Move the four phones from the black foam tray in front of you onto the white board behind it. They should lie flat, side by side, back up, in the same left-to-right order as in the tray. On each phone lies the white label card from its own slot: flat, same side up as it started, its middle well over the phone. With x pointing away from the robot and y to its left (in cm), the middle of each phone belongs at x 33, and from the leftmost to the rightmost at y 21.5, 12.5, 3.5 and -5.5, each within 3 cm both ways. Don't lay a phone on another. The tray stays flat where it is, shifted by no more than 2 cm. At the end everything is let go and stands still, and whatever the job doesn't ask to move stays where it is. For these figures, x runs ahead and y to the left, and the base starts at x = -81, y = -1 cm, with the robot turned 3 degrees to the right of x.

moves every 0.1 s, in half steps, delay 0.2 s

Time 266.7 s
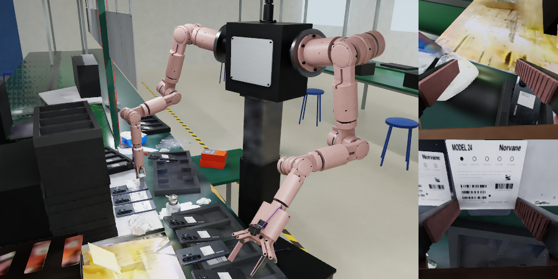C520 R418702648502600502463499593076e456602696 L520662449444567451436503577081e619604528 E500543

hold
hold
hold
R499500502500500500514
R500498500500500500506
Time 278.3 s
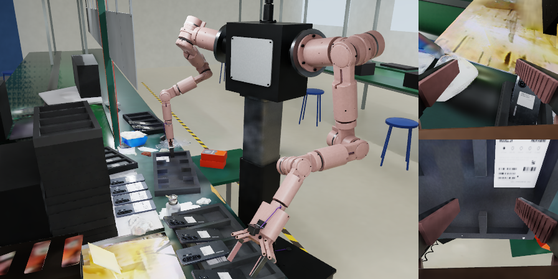C520 R449699730508600498483503599080e494583750 L519662449444567452436503577081e619604527 E500543

R496532489
R494520485
R495510490
hold
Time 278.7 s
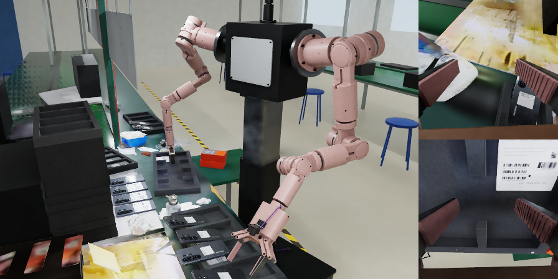C520 R448707729508600498483503599080e493587746 L519662449444567452436503577081e619604527 E500543

hold
hold
R498504499
R497508497
R495504496
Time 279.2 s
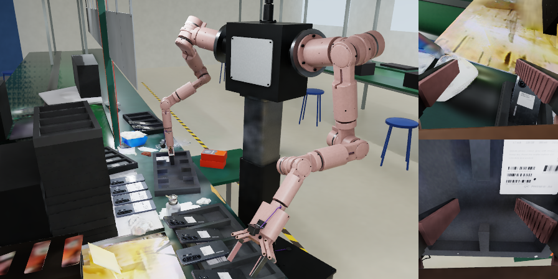C520 R448707728508600498484504599080e492587745 L519662449444567452436503577081e619604527 E500543

R492500494
R496500492
R499500489
R500500487
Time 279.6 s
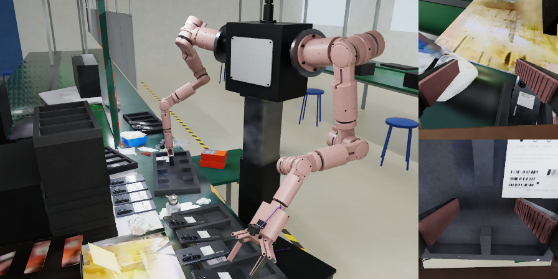C520 R447708727508600498483503599080e491588744 L519662449444567452436503577081e619604527 E500543

R500500487
R502500488
R502500488
R501500493
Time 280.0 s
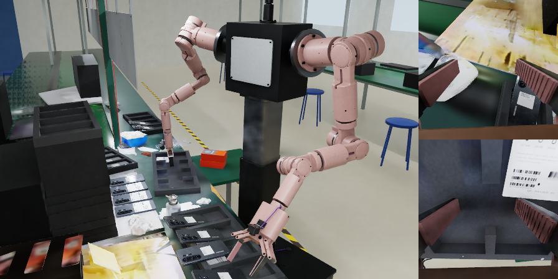C520 R448708725508600498483503599080e491589744 L519662449444567452436503577081e619604527 E500543

hold
hold
hold
R503498500
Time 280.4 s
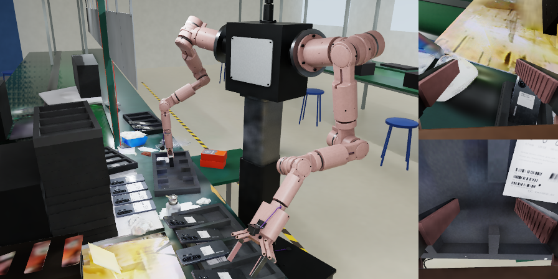C520 R448708724508600498483503599080e492589743 L519662449444567452436503577081e619604527 E500543

R507494501
R507492501
R506494502
R500492516500502503500
R494492532500506503500
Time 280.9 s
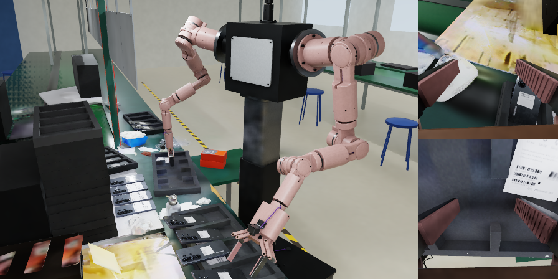C520 R449707723508600498483504598080e493588744 L519662449444567452436503577081e619604527 E500543

R483498551503514505500
R471502565507520511500
R477504552505518510500
R487502537503512505500
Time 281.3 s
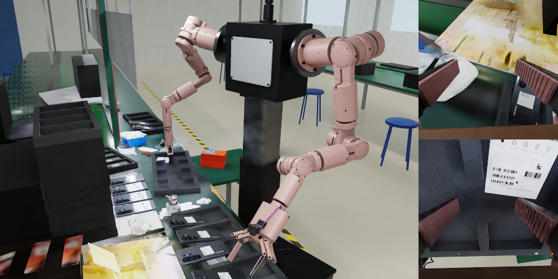C520 R445706733503600499492501600080e494587746 L519662449444567451436503577081e619604527 E500543

R495500519502506501500
R499500504
hold
hold
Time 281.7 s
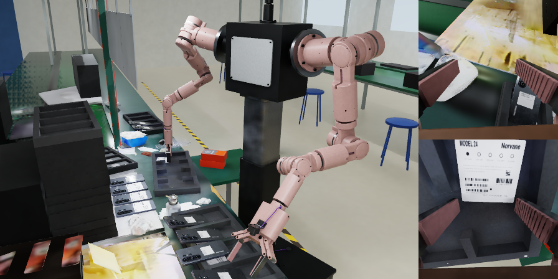C520 R443706737500600500498500600080e495586746 L519662449444567451436503577081e619604527 E500543

hold
R497504500500504500500
R493506499499510502500
R496508499499506502500
R500508500
R500508500
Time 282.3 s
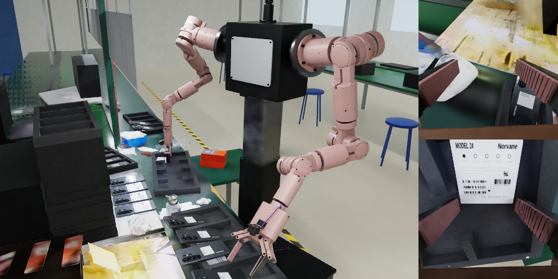C520 R443707738500600500502500600080e495587745 L519662449444567451436503577081e619604527 E500543

R500508500
R500504500
hold
hold
